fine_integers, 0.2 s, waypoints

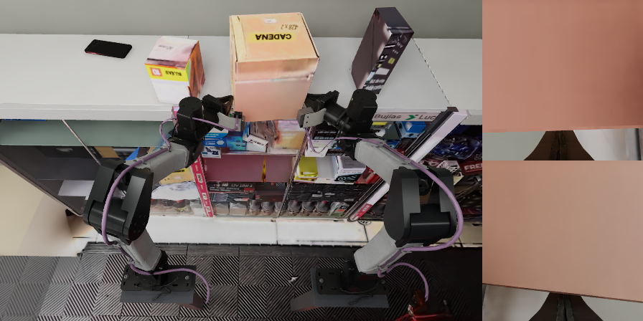R 485 -151 67, 75 65 -10, 9 5 99, 0. L 479 83 58, 84 -54 -9, -9 2 -100, 0. Camera -116 37 643, 54 1 -84, 2 -100 0
48465,-15070,6700,8500,18138,16493,0,47949,8264,5782,-9611,16877,-15743,0

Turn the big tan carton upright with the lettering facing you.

49294,-14654,6593,8410,17908,16180,30,47130,8090,6121,-9818,16802,-15488,0
